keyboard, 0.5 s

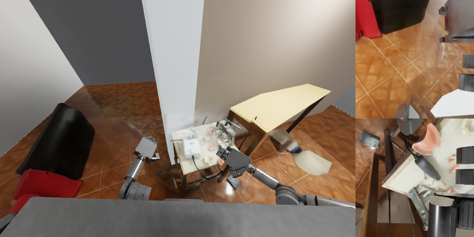R 304 704 351, 23 90 38, 34 29 -90, 65, tips -59 -55 143, -77 -129 142, -53 -149 141, -5 -90 64. L -218 652 379, -34 94 -2, -21 -6 98, 75, tips -58 70 137, -72 151 129, -53 183 130, -11 105 32. Base. Camera 807, -2 68 73, 100 3 0

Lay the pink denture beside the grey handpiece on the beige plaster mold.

R> a7 f44 w41 i2 e2 l2 z3 index -1 -1 0
